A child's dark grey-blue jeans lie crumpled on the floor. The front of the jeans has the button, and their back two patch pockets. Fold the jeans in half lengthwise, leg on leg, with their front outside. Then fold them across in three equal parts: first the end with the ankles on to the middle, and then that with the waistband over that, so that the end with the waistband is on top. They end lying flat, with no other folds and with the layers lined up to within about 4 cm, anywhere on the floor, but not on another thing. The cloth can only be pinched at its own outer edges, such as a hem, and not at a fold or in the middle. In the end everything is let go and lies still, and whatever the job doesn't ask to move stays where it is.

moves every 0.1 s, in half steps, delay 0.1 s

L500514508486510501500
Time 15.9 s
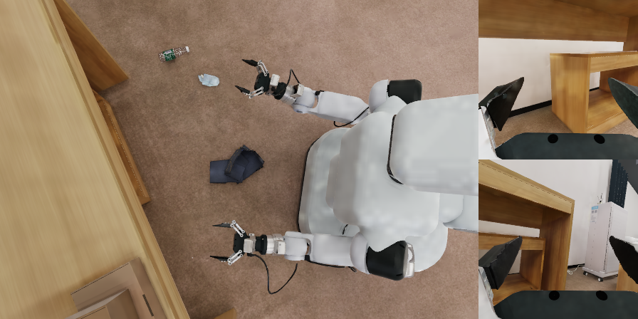C580 R492732373412458520527490596098e644751333 L465739224402484513512504599099e633747208

L499528516474518501500
L499542515468520502500e476484391
L499542516470522502500e468478382
L500544520467522500500
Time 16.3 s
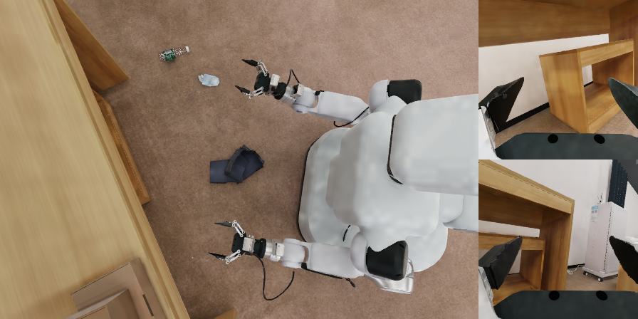C580 R492732373412458520527490596098e644751333 L465743228405486527524522595099e630745196

L500542520467522500500
L497540517470522502500e470486443
L497538515470520502500
L499540516468520502500
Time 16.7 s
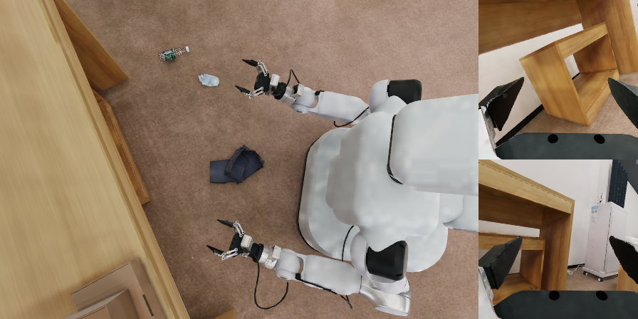C580 R492732373412458520527490596098e644751333 L465752233411493545538542582099e624742181

L499538516468522502500
L497538515468522502500
L497536515468520502500
L499538516470520502500
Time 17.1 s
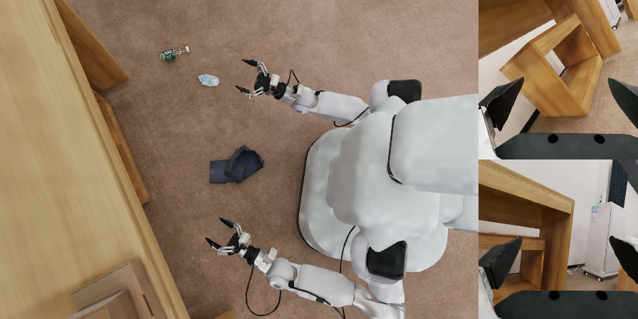C580 R492732373412458520527490596098e644751333 L465761238420505560549563560099e616739171

L500538518470522502500
L499540516470522502500
L499538516470522502500
L499538516468522502500
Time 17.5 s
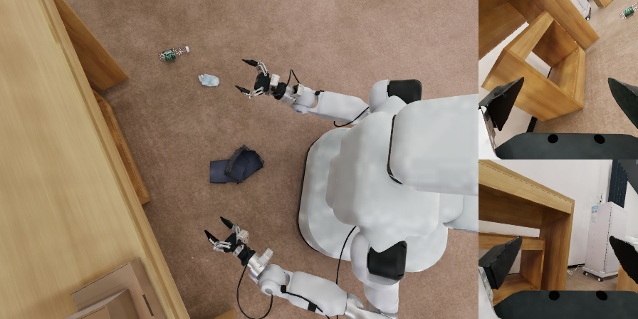C580 R492732373412458520527490596098e644751333 L466768242429517569556573540099e609737165

L497536517468520502500
L500536518470520502500
L500538518470522502500
L499538515470522502500e446482472
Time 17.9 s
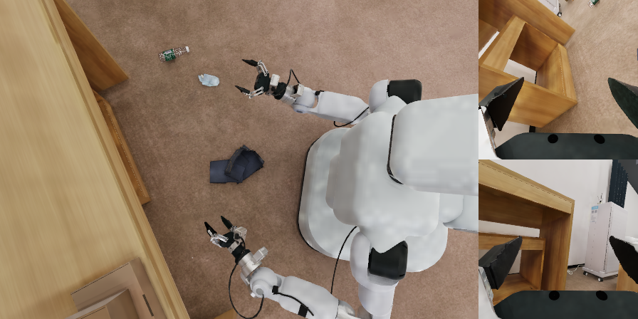C580 R492732373412458520527490596098e644751333 L467777246440532573558580513099e599735159

L499536515468522502500e446482474
L499538516468522502500
L500536518470522502500
L499538516470520502500
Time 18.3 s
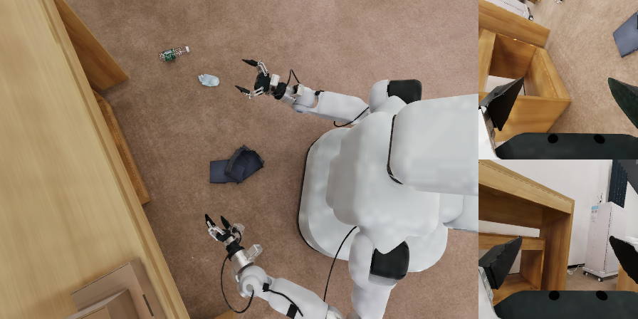C580 R492732373412458520527490596098e644751333 L467785250451548573557581484099e589732155

L499536516470520502500
L499536516470522502500
L497534515468522502500
L499536515468522502460
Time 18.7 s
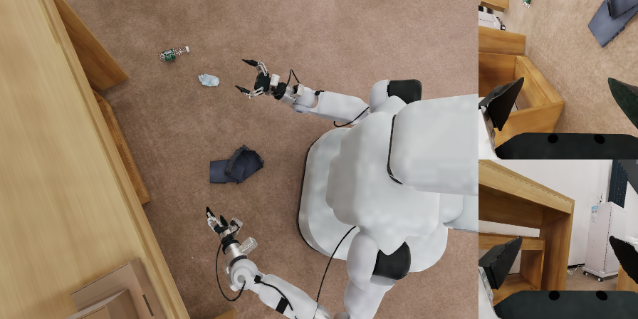C580 R492732373412458520527490596098e644751333 L468794253461564567551575458099e578732155

L499534516470522504460e444498507
L499536516470522502460e445500511
L501536514468522502465
L499532516470522504477
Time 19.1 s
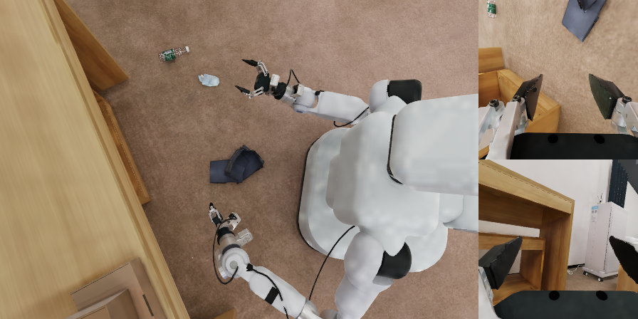C580 R492732373412458520527490596098e644751333 L468802255470578555541563434053e567733157

L500534520470522502488
L498534519470520502500
L500534518470520502500e443504530
L501536516470522502500e440498528
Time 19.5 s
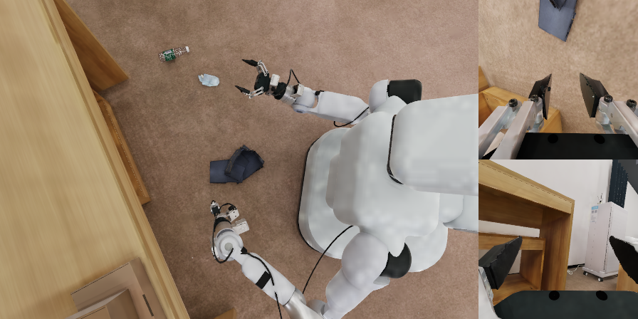C580 R492732373412458520527490596098e644751333 L468809258476588541528547416036e556736164

L499534516470522502500
L499532516472520502500
L499526515478516502500
L500522510482514502500e459490520
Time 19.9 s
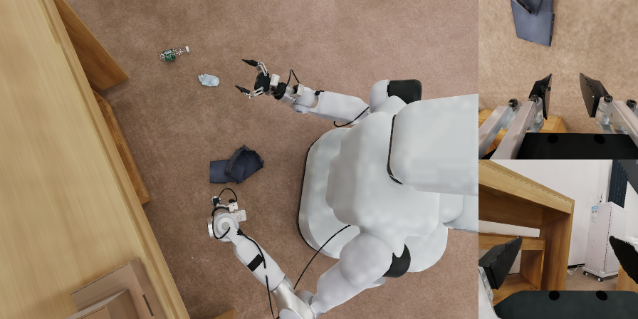C580 R492732373412458520527490596098e644751333 L468816260479595525514528405036e546737171

L501514504488508500500e466482505
L498512502490506500500
L500514498488506500500
L499514506488508500500
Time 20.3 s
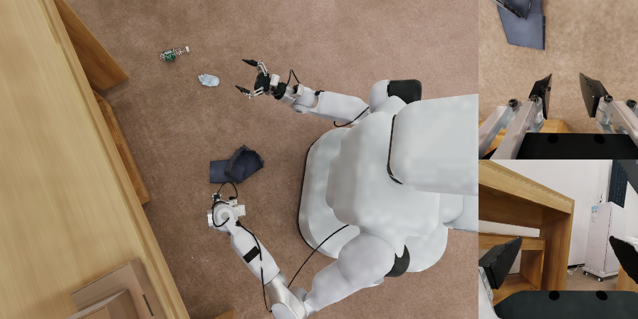C580 R492732373412458520527490596098e644751333 L468819261480596517508519402036e540735174

L500514508488508500500e466484513
L499514506488508500500e464478511
L500510500492506500500
L500506498
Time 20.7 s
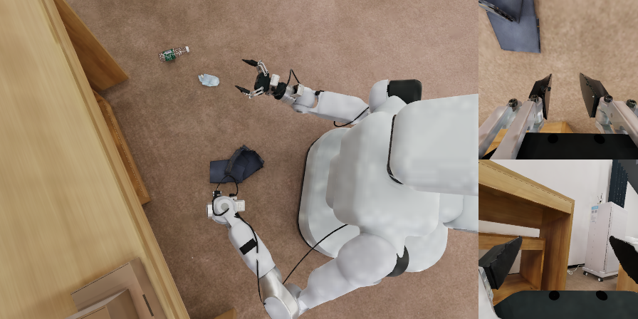C580 R492732373412458520527490596098e644751333 L468822262480597511502511401036e535734177

hold
hold
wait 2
L503522524496500501500
L503540546492500502500
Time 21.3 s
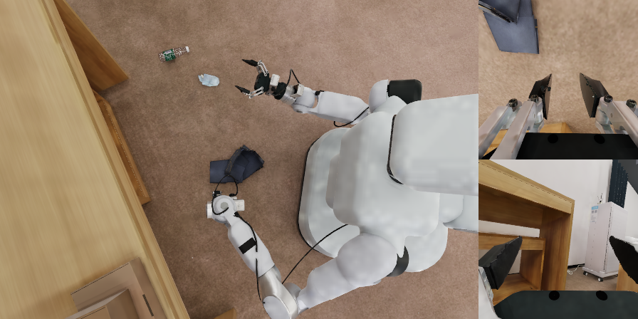C580 R492732373412458520527490596098e644751333 L468823262480598509502510400036e534734179

L507548556492502500500
L501548547492500500500e470508557
L498548543492498500500e470504557
L500544543492500500500
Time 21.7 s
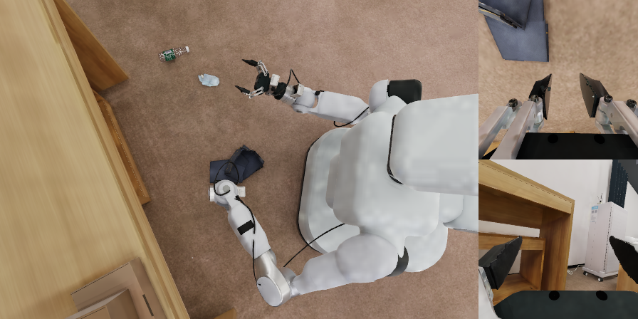C580 R492732373412458520527490596098e644751333 L469833274480598503501504400036e530738191

L501530526
L500524518494498501500
L495524517494498501500
L501522526
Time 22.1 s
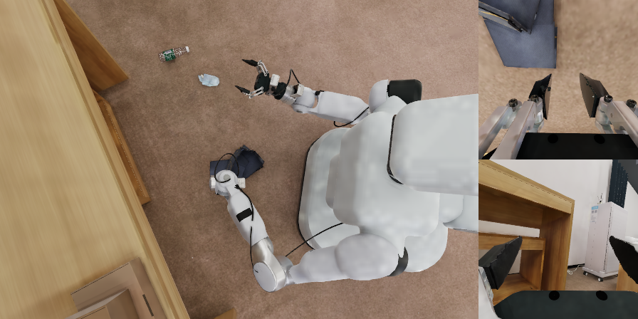C580 R492732373412458520527490596098e644751333 L469838279480598500502500400036e527740199

L497518515496500501500e486496523
L498514509e485494519
L500512512
L500512510
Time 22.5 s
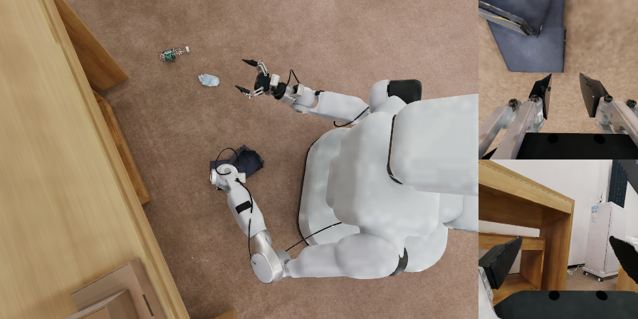C580 R492732373412458520527490596098e644751333 L469842283480598498501498400036e526740204

L498510511498500500500
L498510511
L498508509498500500500
L498506502
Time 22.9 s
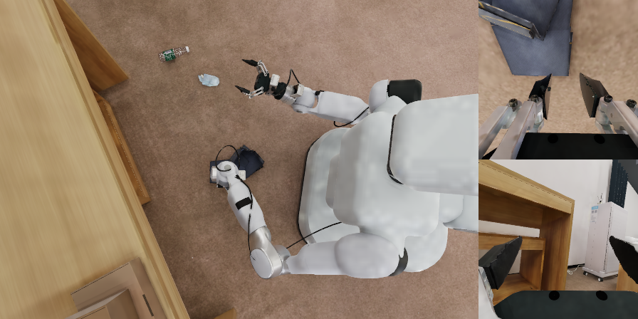C580 R492732373412458520527490596098e644751333 L470844285480598497501497400036e525740207

hold
hold
hold
L498518498505498493500
L500536498509498484500
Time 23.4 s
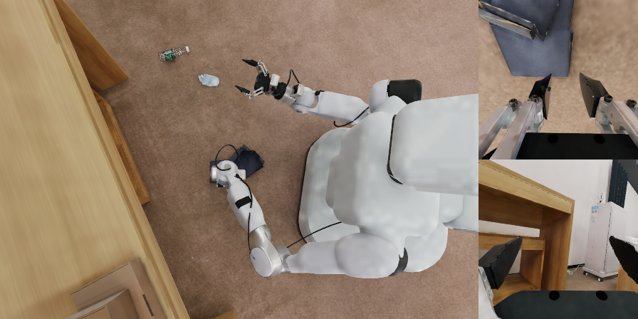C580 R492732373412458520527490596098e644751333 L470845286481598498501498400036e525741208

L498542492511496482500
L496536493509496486500
L499528494506498489500
L499522496506498491500e483484505
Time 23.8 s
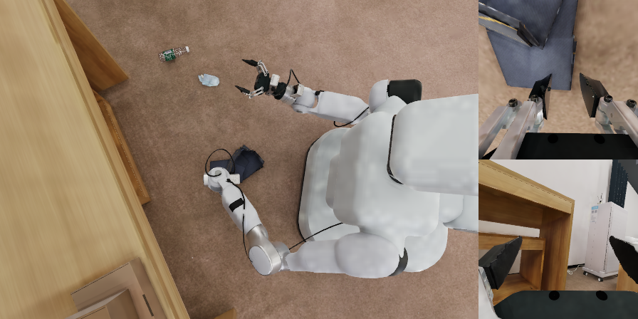C580 R492732373412458520527490596098e644751333 L471853285493600505502505400036e524740210

L498518498507498493500e480482504
L496518491503500493500
L500518492503500493500
L500514500503498495500
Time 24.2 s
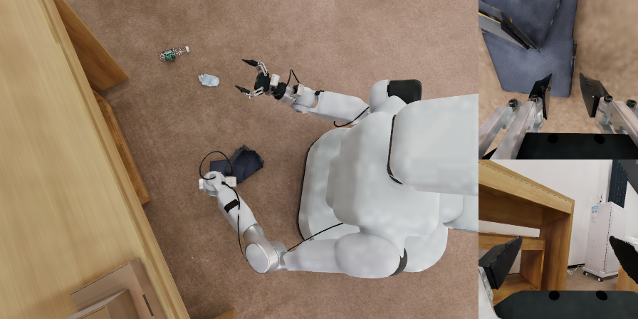C580 R492732373412458520527490596098e644751333 L471856285498600509503509400036e522738211

L500512500503498495500
L500508500501500496465e483484505
L500506498500500498465e482480502
L497504496500500502477
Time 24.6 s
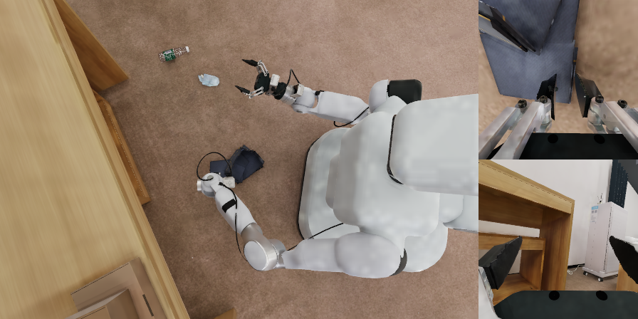C580 R492732373412458520527490596098e644751333 L471858286501600510504510401017e521737213

L502504500500500500491
L502502500500500500491
L502500500500500500491
hold
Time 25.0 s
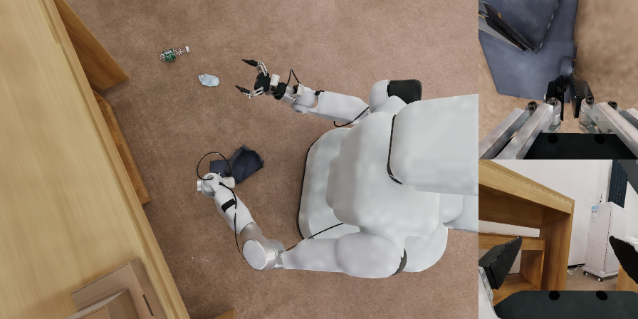C580 R492732373412458520527490596098e644751333 L471859286500600510504510401010e520736213

hold
hold
hold
hold
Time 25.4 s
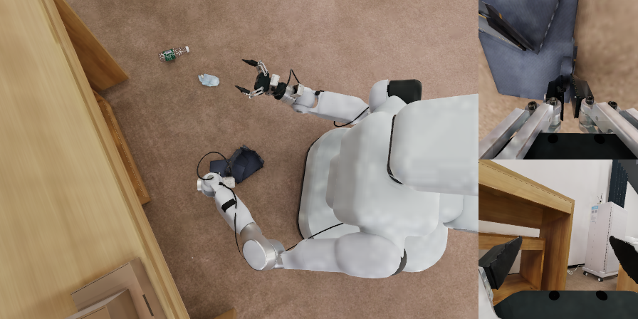C580 R492732373412458520527490596098e644751333 L471858286500599510504510401010e520736213

hold
hold
hold
L500500500500500500515
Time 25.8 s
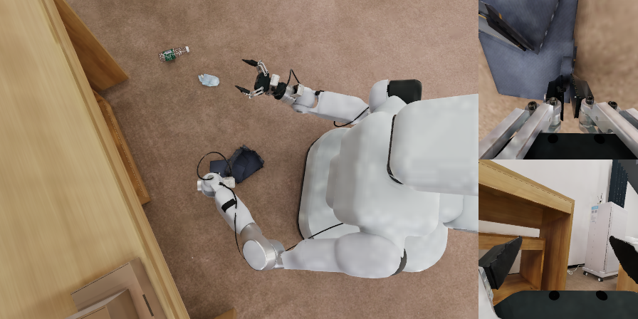C580 R492732373412458520527490596098e644751333 L471858286500599510504510401010e520736213

L500500500500500500515
L500500500500500500512
hold
hold
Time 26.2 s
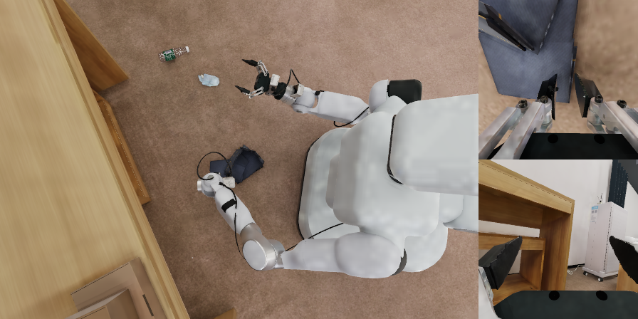C580 R492732373412458520527490596098e644751333 L471858286500599510504510401023e520736213

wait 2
L500502500
L500506500
L500504500500500500476
L500502500500500500476
L500500502500500500486
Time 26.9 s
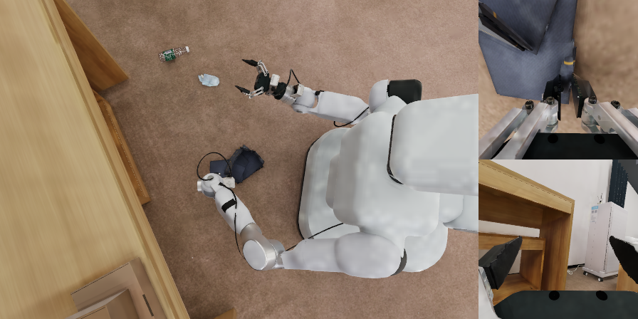C580 R492732373412458520527490596098e644751333 L471859285500599510504510401013e520736213

L500500502500500500490
L500500502500500500490
L500500502500500500490
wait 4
L500472502500500510490
L501442504500502522490
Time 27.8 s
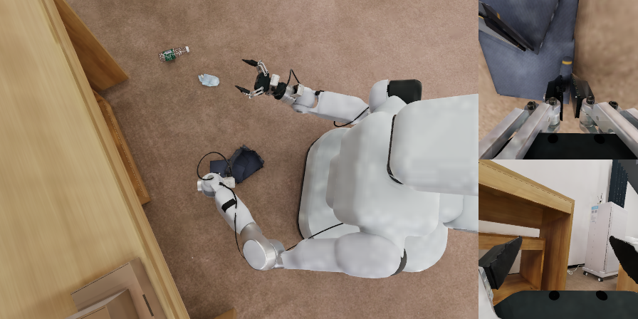C580 R492732373412458520527490596098e644751333 L471858285499600509504510401011e520736211

L507424515503506526490
L513422524503506524490
L513422524503504524490
L511422522503504524490
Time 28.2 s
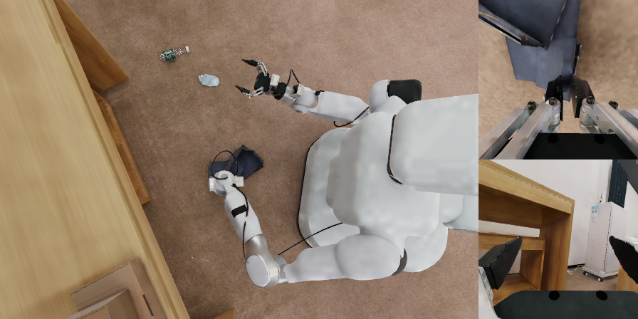C580 R492732373412458520527490596098e644751333 L469844286481598509502510400011e521734200

L512416520501504526490
L513410522500504529490
L515408526502506528490
L514408528502506528490
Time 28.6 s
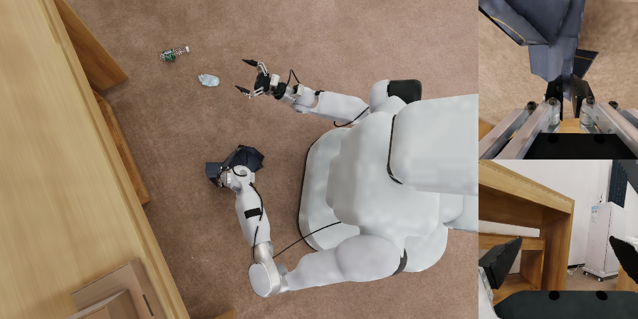C580 R492732373412458520527490596098e644751333 L470827289462592509499509400011e522733194

L507408525502504528490
L508408529503504526490
L507404527498500519490
L508398531493498514490
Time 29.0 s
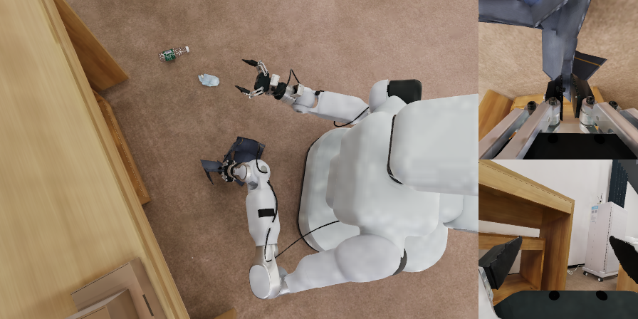C580 R492732373412458520527490596098e644751333 L470809293445583508497508400011e521731194

L504390542494498513490
L501390538494496511490
L501392538494496511490
L499390537491498514490
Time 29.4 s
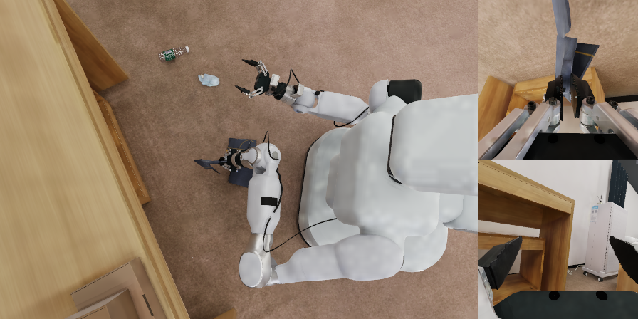C580 R492732373412458520527490596098e644751333 L471788299439579502501503400011e510719205

L498394531493506516490e439316573
L501396535500516512490e477386529
L509402535506520509490
L512398540510524508490
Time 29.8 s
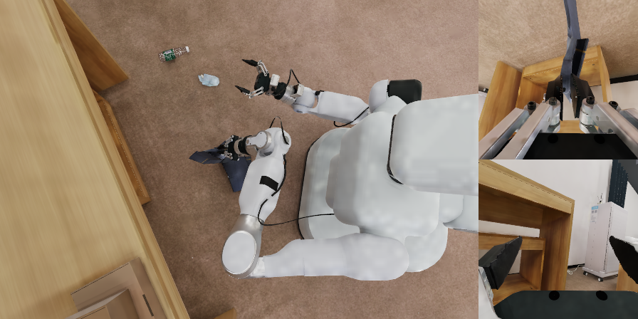C580 R492732373412458520527490596098e644751333 L471763308432573506493501400011e496683216

L514398540512524508490e500420480
L514396540512524508490e502410481
L509438523507516507490
L503482504
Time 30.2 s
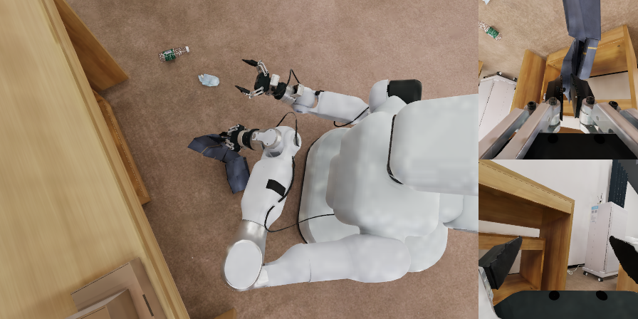C580 R492732373412458520527490596098e644751333 L473745316430569521478508403011e496672214

hold
hold
hold
hold
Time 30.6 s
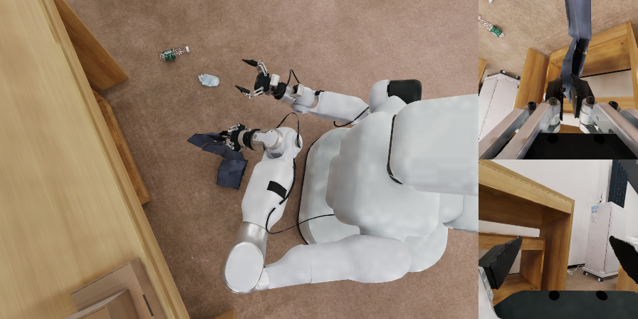C580 R492732373412458520527490596098e644751333 L473745316431569522478508403011e496670213

hold
hold
hold
hold
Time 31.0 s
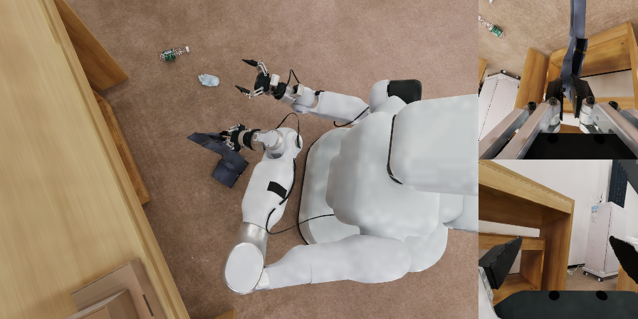C580 R492732373412458520527490596098e644751333 L473745316431569522478508403011e496670213

hold
hold
hold
hold
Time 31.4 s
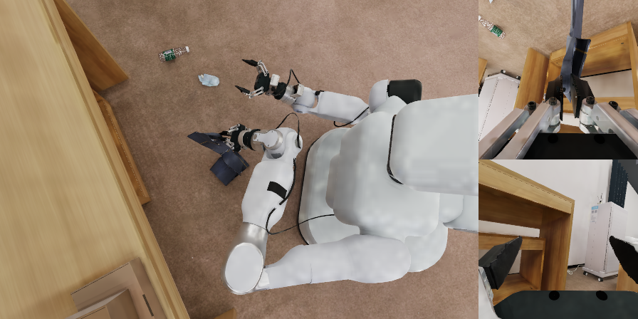C580 R492732373412458520527490596098e644751333 L473745316431569522478508403011e496670213

hold
hold
hold
hold
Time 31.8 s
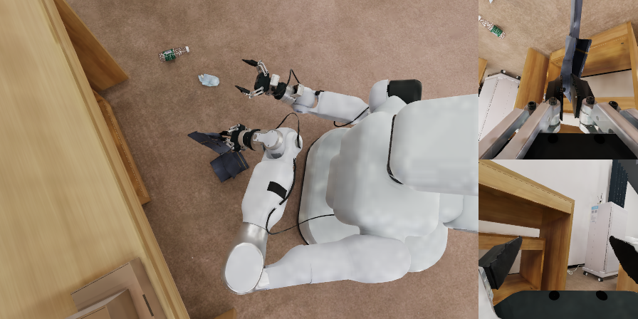C580 R492732373412458520527490596098e644751333 L473745316431569522478508403011e496670213

hold
hold
hold
hold
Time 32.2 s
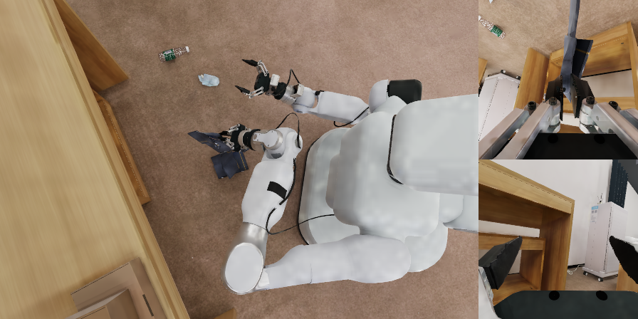C580 R492732373412458520527490596098e644751333 L473745316431569522478508403011e496670213

hold
hold
hold
hold
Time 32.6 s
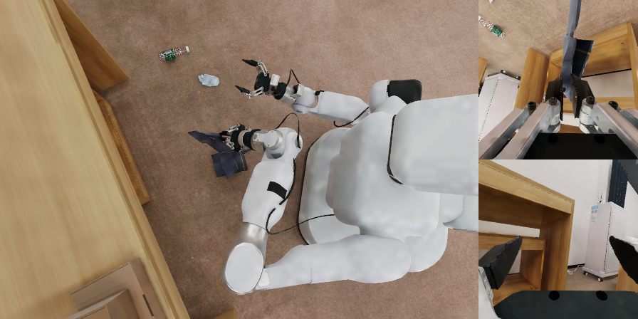C580 R492732373412458520527490596098e644751333 L473745316431569522478508403011e496670213

hold
hold
hold
hold
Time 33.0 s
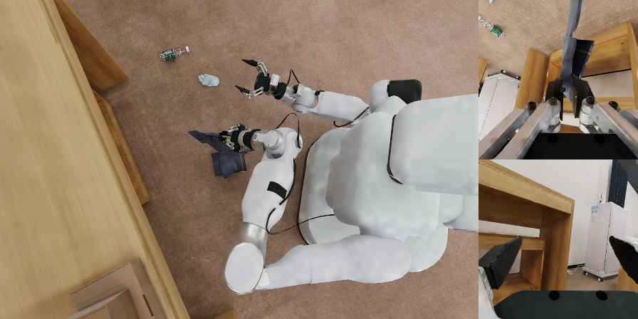C580 R492732373412458520527490596098e644751333 L473745316431569522478508403011e496670213

hold
hold
hold
hold
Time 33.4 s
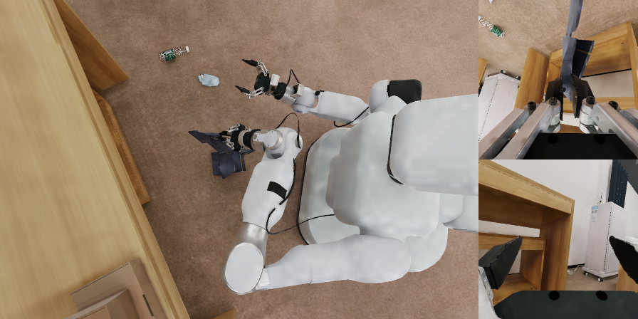C580 R492732373412458520527490596098e644751333 L473745316431569522478508403011e497671211

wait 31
L497510472504494497490
L491518445509490496490
L490526431509488496490e512492436
L499518455506492499490e509478464
L497518456504490497490
